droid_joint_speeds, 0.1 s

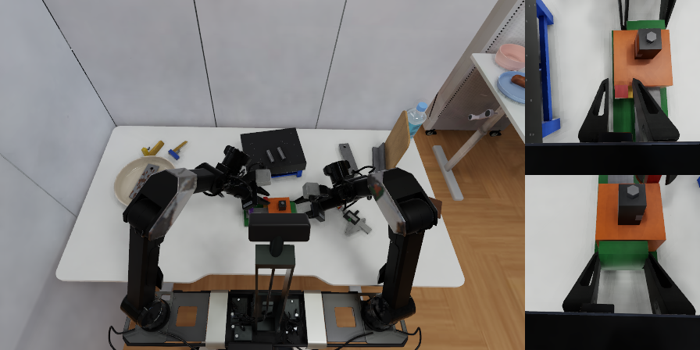R joints 19 114 -53 8 53 -66, 282 -94 31, -5 83 -55, 100 6 0, 48. L joints -34 116 -73 11 -34 42, 310 2 58, 6 -72 -69, -100 -6 -2, 28. Camera -133 22 853, 56 -1 -83, 0 -100 1

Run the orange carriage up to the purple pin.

[0.00, 0.00, 0.00, 0.00, 0.00, 0.00, 0.97, -0.10, -0.14, 0.06, 0.02, -0.07, -0.11, 0.53]
